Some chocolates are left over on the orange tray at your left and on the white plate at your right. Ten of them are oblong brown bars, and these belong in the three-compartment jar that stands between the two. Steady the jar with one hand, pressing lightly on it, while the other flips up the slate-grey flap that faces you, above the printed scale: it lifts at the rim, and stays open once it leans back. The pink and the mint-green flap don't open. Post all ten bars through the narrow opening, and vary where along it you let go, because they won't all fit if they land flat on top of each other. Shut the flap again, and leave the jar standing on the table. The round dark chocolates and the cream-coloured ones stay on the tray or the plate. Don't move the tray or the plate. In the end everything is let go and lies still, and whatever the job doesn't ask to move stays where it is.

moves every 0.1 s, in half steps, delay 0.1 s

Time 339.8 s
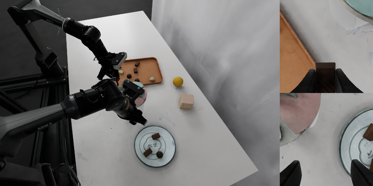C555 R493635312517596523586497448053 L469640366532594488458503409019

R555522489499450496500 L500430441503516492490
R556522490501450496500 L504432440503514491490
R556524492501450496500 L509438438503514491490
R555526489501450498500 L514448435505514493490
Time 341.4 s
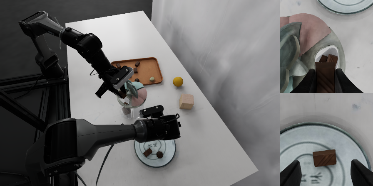C555 R517654305496595530595494532053 L481629335538591482439510422019

R509508499504486499500 L512494496503504497490
R511508500504486499500 L512494496503504497490
R508502501504490499500 L510492497
R506496502504494499500 L506492502
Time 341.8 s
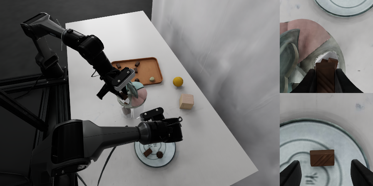C555 R518657305494595530592493539053 L482630333538591481438510422019

R503492503 L503492503
R503492503 L502490505
R503492503 L502492505
R503492503 L502492505
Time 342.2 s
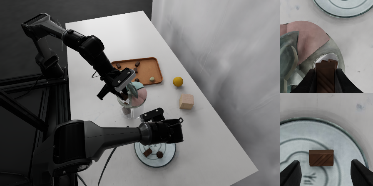C555 R519656305494595531591493540053 L482630333538591481437510423019

R501492503 L502492505
R499496502 L502494505
L503496503
hold
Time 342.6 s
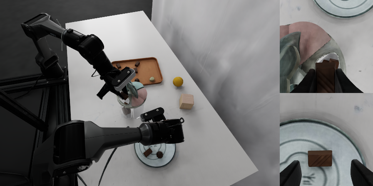C555 R519656305494595532592492540053 L482629333539590482437512423019

hold
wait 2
R498510499497502503500 L500506500
R496520501495502507500 L498512499500502500490
R494546500493502514500 L498522499
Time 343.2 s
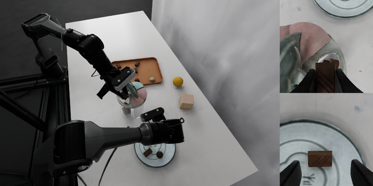C555 R519656305493595532592493539053 L482629333538591482437512424019

R491566501490504518500 L498532499500504500490
R491566501491502514500 L501528498
R493556502494500506500 L501520496
R499532502 L501510496
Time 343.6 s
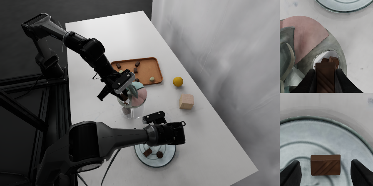C555 R517666305485595529592503538053 L482633334537591483435512425019

R502516501 L501504496
R497510501 L501502496
R496510501
R496510499
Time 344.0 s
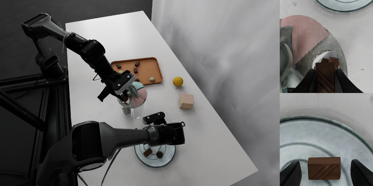C555 R518667305486595529593502538053 L482634334537591482435512425019

R497510501
R497508501498500499472 L501500498499500497514
R498504499498500499472 L501498498498500499512
R499504497500500500484 L501496498498500499508
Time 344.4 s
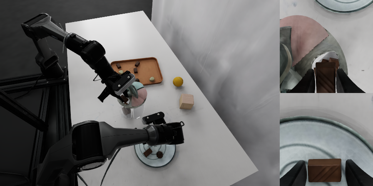C555 R518668306486595528593502538034 L482635334538591482435512425030

R499502497500500500492 L500496500
R499502497500500500492 L499496497
R499502497499500502492 L499496497
R496486499499502502490 L495484502
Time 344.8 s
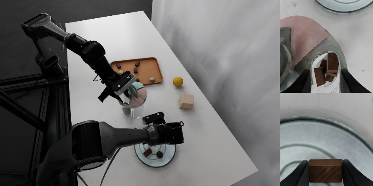C555 R518668306486595528593502538034 L482635333538591482435512425030

R496470499 L491472507
R490450503497516501490 L469466527499504502500
R483430505496530501490 L452468547502506505500
R485438507496526501490 L457480544502506505500
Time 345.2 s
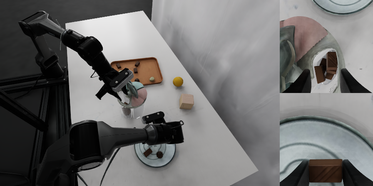C555 R517664305488595527595502532034 L479629336539590480434512426030

R478440509496528501490 L456498553504506508509
R469442510496532501490 L451512561506508508508
R469446510497530501490 L457514557504508508500
R468444514498534499490 L464514561502508505500
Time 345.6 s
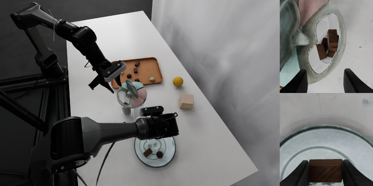C555 R513656307492596526599504516034 L471629345534592480430511429038

R465444515499536497490 L468516567501510504500
R470448513499534497490 L474516561501508504500
R467448516499534496490 L479520567502510505500
R464448517499536496490 L484522571502510505500
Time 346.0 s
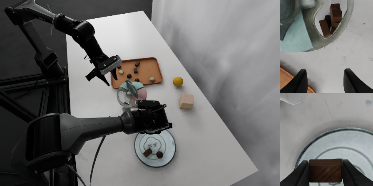C555 R506649308496597524600505499034 L467631355531593479427509433038

R469452515499534496490 L488520566501510504500
R467450516499536496490 L491522567501510504500
R464450519500538494490 L494526572501510504500
R467454516502534494490 L495524564501510504500
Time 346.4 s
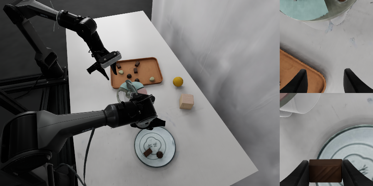C555 R501644310501597522598503483034 L465634366528593478424508436038

R466452518502536494490 L496526566501510504500
R463450521504536495490 L496528571501510504500
R469454517504534495490 L495526564500510506500
R467454522504536495490 L496530566501510509500
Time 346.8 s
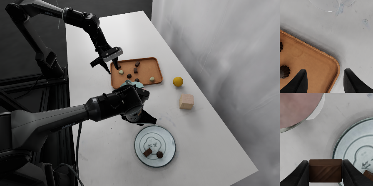C555 R493637313507597521593501462034 L466637379527593477420508440038

R463454527504538495490 L495538570500512511500
R468458525504534495490 L491540562500510513500
R467462533504534495490 L490542564498512512500
R467464539506536496490 L489544568498512512500
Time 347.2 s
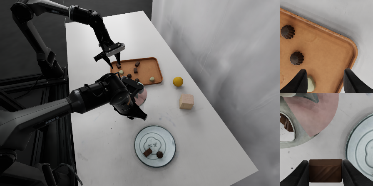C555 R488632318513597520585499447034 L467640390525594477418508444038

R473468535505534498490 L488540559498510512500
R476468545506536496490 L489542562498512512500
R482466553508538494490 L490544564497512514500
R487470549509536493490 L493538557498512512500
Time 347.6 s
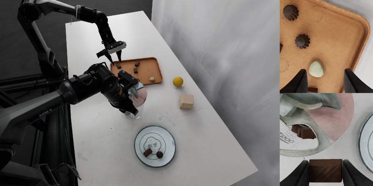C555 R483629324519597518573498432034 L466646402521595476414506448038

R492480546506532494490 L494536555497510509500
R496486541506528496490 L494532549497510509500
R499488540506524496490 L495532545497510509500
R499486534506522496490 L495528539497508509500
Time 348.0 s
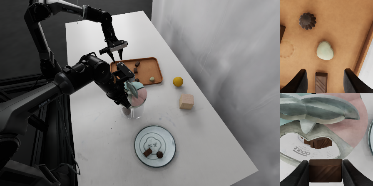C555 R481629331524596516562498421034 L466651411518595475412504452038

R502486524505514498490 L493520521495506509500
R504486518503512497490 L493520514495506507500
R505488517503508497490 L492522512495504507500
R503488516503508497490 L494522513495504507500
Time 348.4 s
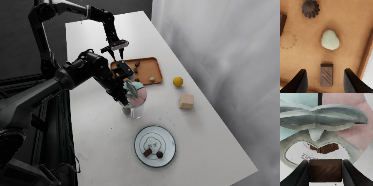C555 R481629334526595516556498417034 L466653415516595474411503455038

R501488515503508499490 L494522511495504507500
R503486516503508497490 L494520511495504507500
R504486514503508497490 L494520511495504507500
R504488514503508497490 L495518509495502507500
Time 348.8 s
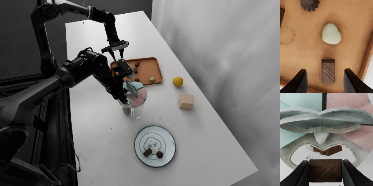C555 R480629336526595516554499416034 L466655417515595474410502456038

R502488511503506499490 L495516507495502507500
R503488510 L495512502496502505500
R504486506 L494508498496502505500
R502486505 L493508495496502505500
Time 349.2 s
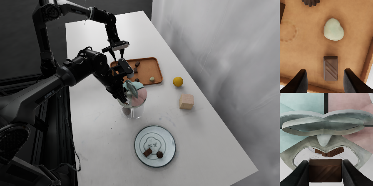C555 R480629337527595515553499415034 L466657419514595474410502457038

R503486503 L493508495496500505500
R503486503 L493508495496500505500
R503490503 L495506496496500505500
R501494503 L494504498
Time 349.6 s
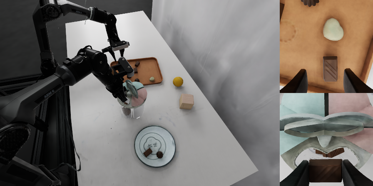C555 R481628337527595516552499415034 L466657418513595473410500457038

L496502499
hold
hold
hold
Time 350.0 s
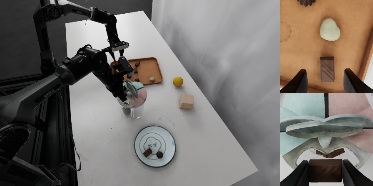C555 R481627337528595516552499414034 L465658418512595472410499457038

R501506498 L499512502
R501510498 L497524501
R501522498 L497548501
R501534498500498500490 L495570502
R503534499 L499568504
R502530501 L499556504
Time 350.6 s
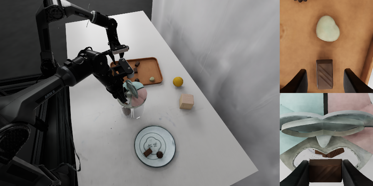C555 R480631337527595515552499415034 L465666418511595471410497457038

R504518501 L501532503
R504512501 L499516502
R502508501 L499508502
R503508499 L499506502
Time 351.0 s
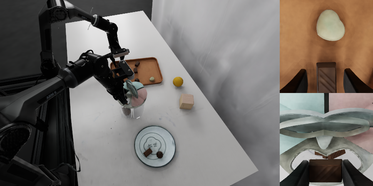C555 R481632337527595515552499415034 L465669418512595471410498457038

R503508499 L497506501
R503506499 L497506501
R502504501502500501514 L498506499502500501473
R503502499500500500512 L500502500502500501473
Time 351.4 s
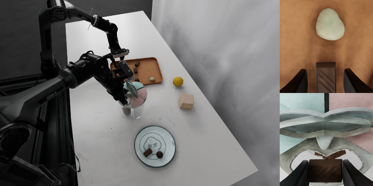C555 R481633337527595516553499415037 L465670418512595472410498457026

R501502498500500500508 L500502500500500500485
L500502500500500500492
L500502500500500500492
L500500500500500500492
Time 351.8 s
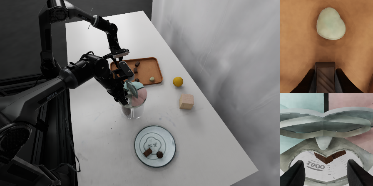C555 R481633337527595516552499415045 L465670418512595472410499457020

R502484488500502500500 L499486497
R502470475500504500500 L499472496
R503468455499518502500 L502446482501502498490
R502472439498530506500 L502422469502504494490
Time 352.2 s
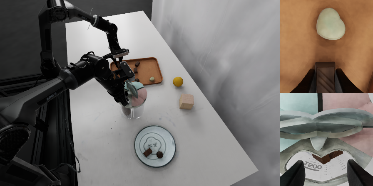C555 R482632335528595515551499414045 L465669418512595472410498456020

R499482447498530506500 L504426472502504494490
R500494445496530505500 L504430459501506492490
R501500443496532505500 L505434449501508492490
R501502441494532504500 L506434441501508492490
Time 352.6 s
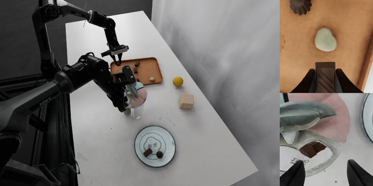C555 R483630326528596510535500406045 L466658412516595472409503459020

R504504440495536502500 L504438429501508492490
R507508439495536502500 L503440425501508492490
R506508441496534501500 L502444427501508492490
R510510442496534501500 L500448426501506492490
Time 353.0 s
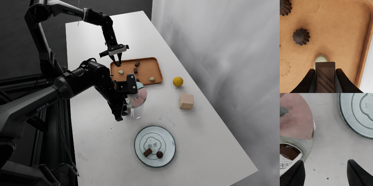C555 R484632318528596503516498401045 L468650401519594472407508463020

R511512444496536501500 L499450423501506492490
R512512447496536501500 L500452426503506491490
R516514448496536499500 L503454425503506491490
R520516450496536499500 L505452425504506489490
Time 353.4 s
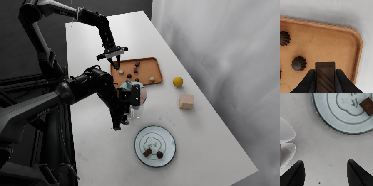C555 R486634310528596496497496400045 L467644388521594471406511467019

R523516453496534499500 L508450429502506488490
R527520459497534497500 L514446429503506484490
R530526462497534497500 L517444426503504484490
R531528464495534496500 L517446427503504484490
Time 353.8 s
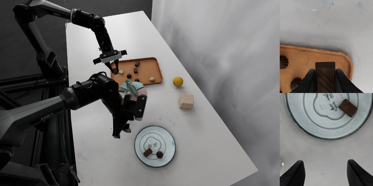C555 R491637303528595489478495403045 L468639376523593472405515472019

R533530467495534496500 L519446426503504484490
R533530465496534494500 L520446424503504484490
R532528469496534494500 L521448427501504484490
R535530468496534492500 L524454426501504484490
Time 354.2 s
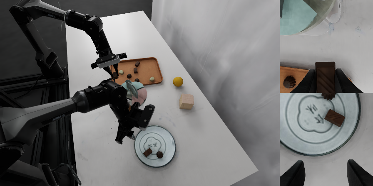C555 R495641298527595483462494408045 L470633365527592472405520475019

R535532468496534492500 L527462423503504486490
R534530469496532492500 L528468425503504486490
R530532470496532492500 L529474434502504488490
R526530473496530492500 L528480444502502488490
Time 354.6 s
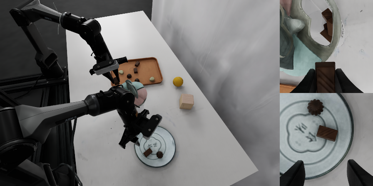C555 R501647293527593475443495418045 L473628351532591473406527480019

R525526477496526492500 L527484454501502490490
R519522481496522494500 L522486461501500492490
R513514486497516497500 L520486473501500492490
R512512489497514497500 L518486479501500492490
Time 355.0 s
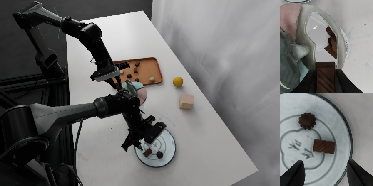C555 R504651290527592470433495426045 L476628344534590473406530481019

R512512491499512496500 L517486483501500492490
R513512494498512495500 L517486481498500493490
R512512496498512495500 L517488481498500493490
R509514493498512495500 L517488481498500493490
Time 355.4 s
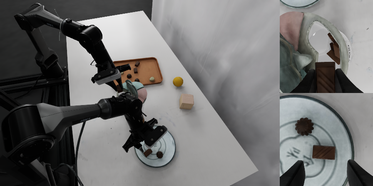C555 R505654289527591468429497430045 L477629342534590473406531482019

R511512493498512495500 L517488481499500491490
R508508494499508496500 L515486486500500494490
R504504495 L512484491500500494490
L510484495500498494490
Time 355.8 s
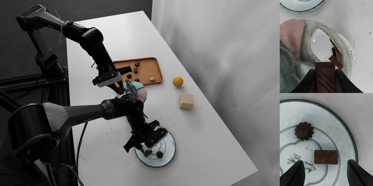C555 R507655288528590467425499434045 L479629340536590473407532483019

L505486498
L505486498
L505486498
L505488498
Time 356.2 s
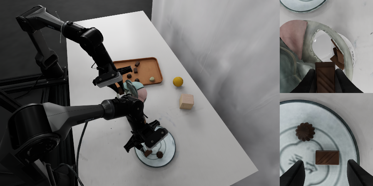C555 R507655288528590467425499434045 L479628340536590474407532483019

L505490498
L503492499
L503494499
L501496498
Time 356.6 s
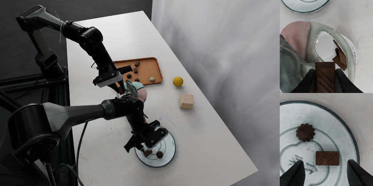C555 R507655288528590467425499434045 L479628340537589474407533482019

hold
hold
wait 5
R503512497500502500500 L500502500
R505524493 L499508497
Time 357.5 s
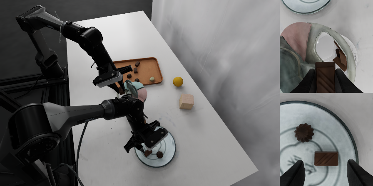C555 R507655288527590466425498434045 L480628339538589474408534482019

R507548492500504500500 L498520495
R511566493501506498500 L496532494502498501490
R511562500 L494536498
R509550503 L496532501
